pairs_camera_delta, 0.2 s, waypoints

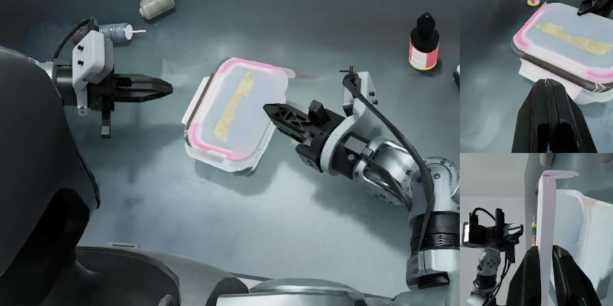R 52 -48 711, -72 -44 54, 37 42 83, 10. L -84 -81 746, 98 1 19, 7 91 -41, 0. Camera 715, -23 -36 -90

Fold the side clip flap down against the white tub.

R: position x=-1 y=+2 z=+2 rotation rx=+0.1 ry=-0.2 rz=+0.0 grip=-10 | L: position x=+8 y=+2 z=+9 rotation rx=+0.6 ry=-0.5 rz=+0.5
